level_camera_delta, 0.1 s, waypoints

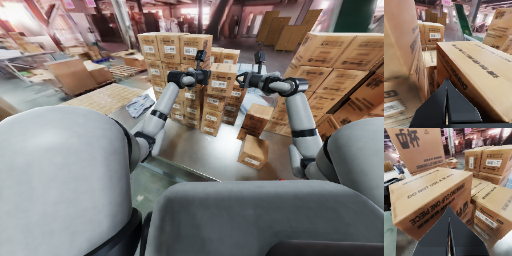R 229 209 578, -54 16 83, 84 17 51, 0. L 93 214 623, 66 20 73, 75 -10 -65, 0. Base. Camera 653, -1 70 71, 100 1 0

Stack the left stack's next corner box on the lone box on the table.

R502483500502500501501 L503482500500500500501 B500500500
